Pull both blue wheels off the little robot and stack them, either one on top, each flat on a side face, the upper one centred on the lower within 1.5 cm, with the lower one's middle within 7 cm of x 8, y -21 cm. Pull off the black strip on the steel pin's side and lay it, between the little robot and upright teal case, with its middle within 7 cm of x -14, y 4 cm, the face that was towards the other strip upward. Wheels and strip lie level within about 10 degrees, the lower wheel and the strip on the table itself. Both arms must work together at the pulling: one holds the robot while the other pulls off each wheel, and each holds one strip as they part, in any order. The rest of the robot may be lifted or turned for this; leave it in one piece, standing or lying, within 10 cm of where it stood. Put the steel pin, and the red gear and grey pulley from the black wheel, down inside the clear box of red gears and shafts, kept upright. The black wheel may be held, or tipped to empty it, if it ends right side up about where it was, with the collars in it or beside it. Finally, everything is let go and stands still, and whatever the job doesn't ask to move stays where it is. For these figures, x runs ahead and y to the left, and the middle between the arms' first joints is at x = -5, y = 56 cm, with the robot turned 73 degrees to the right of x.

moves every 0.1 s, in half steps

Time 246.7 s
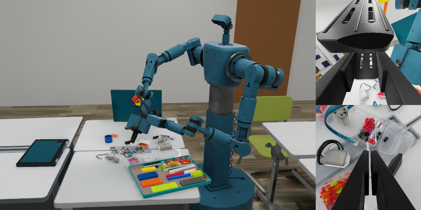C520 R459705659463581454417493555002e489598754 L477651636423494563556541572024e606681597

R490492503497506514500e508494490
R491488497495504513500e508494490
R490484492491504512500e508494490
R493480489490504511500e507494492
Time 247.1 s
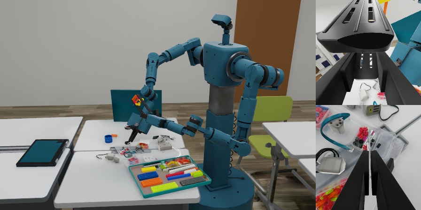C520 R457702658454575452420488559002e490597751 L477651636423494563556541572024e606681597

R495478485490502511500e507496492
R497480484490500509500e505496491
R498484487494500506500e505498493
R499490491497500503500e503498497
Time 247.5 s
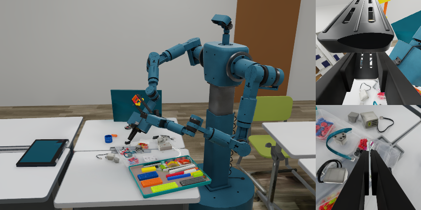C520 R456698655449569448421487560002e491596750 L477651636423494563556541572024e606681597

R501496496e501500498
hold
hold
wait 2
R496506494e503508497
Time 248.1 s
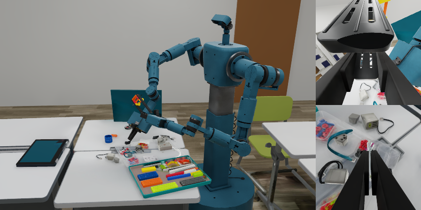C520 R456698655449568448421487560002e492597749 L477651636423494563556541572024e606681597

R484518479e511526487
R476532466e521544476
R476536461e529552472
R478530467e528546474
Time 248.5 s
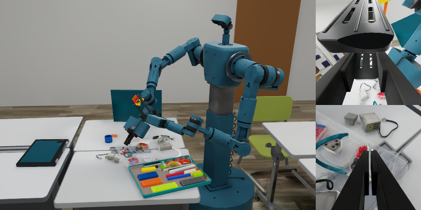C520 R450704648448568448421486560002e496604746 L477651636423494563556541572024e606681597

R489520479e521530484
R496510492e509514493
hold
hold
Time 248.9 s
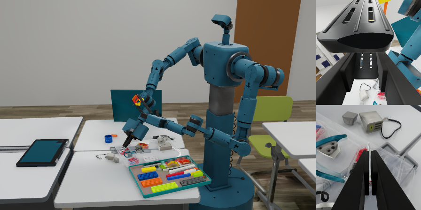C520 R449705646448568448421486560002e498608744 L477651636423494563556541572024e606681597

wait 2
R500508500
R500514500
R500508500500500500514
R500502500500500500507
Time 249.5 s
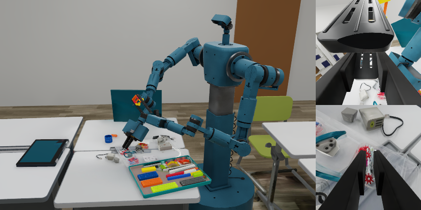C520 R449707646449568448422487561011e499609743 L477651636423494563556541572024e606681597

hold
hold
hold
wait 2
R500488500
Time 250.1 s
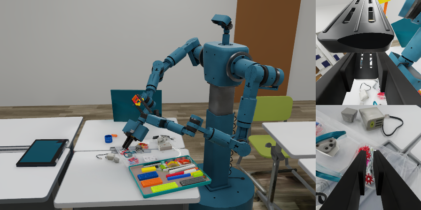C520 R449707646449568448422487561009e498608744 L477651636423494563556541572024e606681597

R500476500
R500456513500500500540
R499440525500500500540
R496432552499500502540
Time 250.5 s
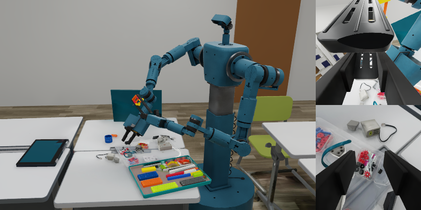C520 R451697650449569448421488560045e494598748 L477651636423494563556541572024e606681597

R499426574499500502530e445422569
R496422582499500502515e448424579
R497426580
R496456547
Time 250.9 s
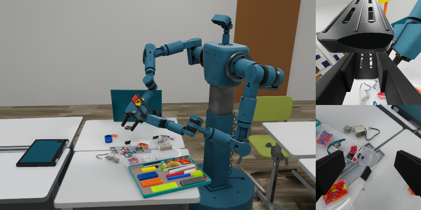C520 R451683665449568448421487561067e485583761 L477651636423494563556541572024e606681597

R497490514
hold
hold
hold
R497504503501504498500e501502498
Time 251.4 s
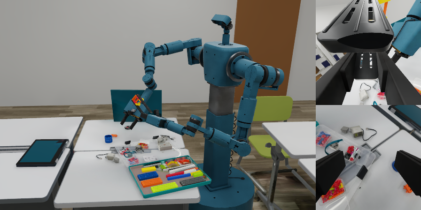C520 R450682667448568448422487561067e484582763 L477651636423494563556541572024e606681597

R489518517501514496500e503510492
R483534536499528496500e505520487
R480548555500542494500e506530483
R479556571500552494500e509538480
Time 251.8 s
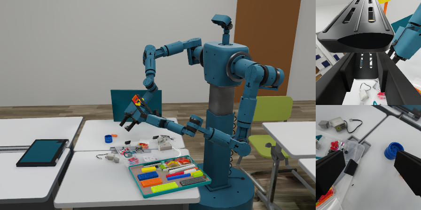C520 R446690676439570463440490579067e485587760 L477651636423494563556541572024e606681597

R482562585499560496500e513546477
R491560597498564499500e515548476
R500556606497566503500e518552475
R509546610497566508500e520552475
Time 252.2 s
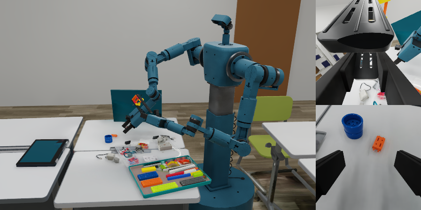C520 R443701699428569495486492599067e488597755 L477651636423494563556541572024e606681597

R518536609498564512500e522552474
R525524602498558516500e523548477
R531512592498552518500e522544480
R534506576498544518500e521538482
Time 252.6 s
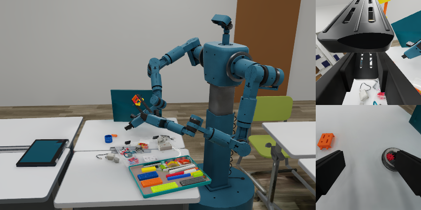C520 R448705721424559527531496595067e493606750 L477651636423494563556541572024e606681597

R531500562500534517500e518532485
R524498545499526515500e514524490
R515500524499514508500e508514495
R506502506e503504497
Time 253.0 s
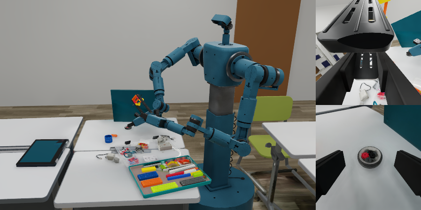C520 R452705729425553539546500589067e495611748 L477651636423494563556541572024e606681597

hold
hold
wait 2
R484512509e495508507
R457534525e491522520
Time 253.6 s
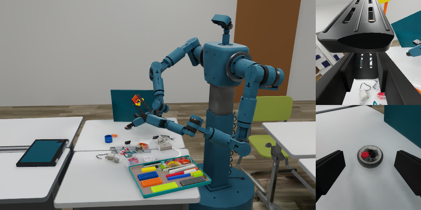C520 R450707730425553539546500589067e495612749 L477651636423494563556541572024e606681597

R451538529e490526522
R477518515e496512511
R496504505
hold
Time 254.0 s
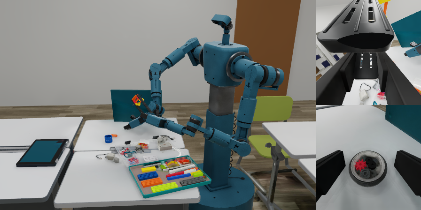C520 R445711733425553540547500588067e494615751 L477651636423494563556541572024e606681597

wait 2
R500500500500500500494
R500500500500500500494
R500500500500500500489
R500500500500500500489
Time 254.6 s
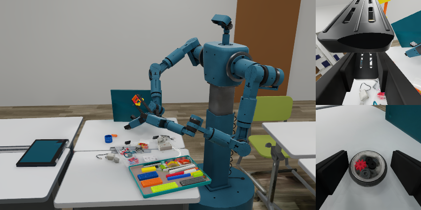C520 R445711733425553540547500588056e494615751 L477651636423494563556541572024e606681597

R500500500500500500489
R500500500500500500489
R500500500500500500489
R500500500500500500489
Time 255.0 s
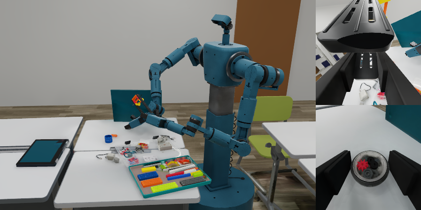C520 R445711733425553540547500588049e494615751 L477651636423494563556541572024e606681597

R500500500500500500494
R500500500500500500494
R505492498500500500494
R511482493500500500504
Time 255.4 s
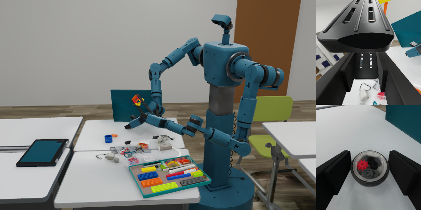C520 R446710733425553540547500589049e494614751 L477651636423494563556541572024e606681597

R517484489
R519488488
R519490488
R517492489e499508504
